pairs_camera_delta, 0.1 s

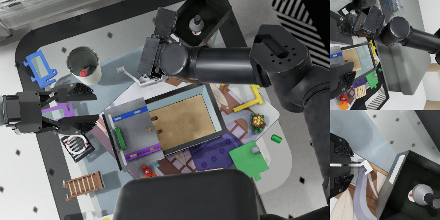R -7 -130 1202, 8 -4 100, 96 26 -7, 4. L -155 -5 873, 87 -8 48, 12 99 -6, 31. Camera 1174, 0 -21 -98

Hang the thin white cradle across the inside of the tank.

R: position x=-5 y=-4 z=-23 rotation rx=+0.1 ry=-0.5 rz=-0.1 grip=-4 | L: position x=+0 y=+0 z=+0 rotation rx=+0.0 ry=+0.0 rz=+0.0 grip=+1
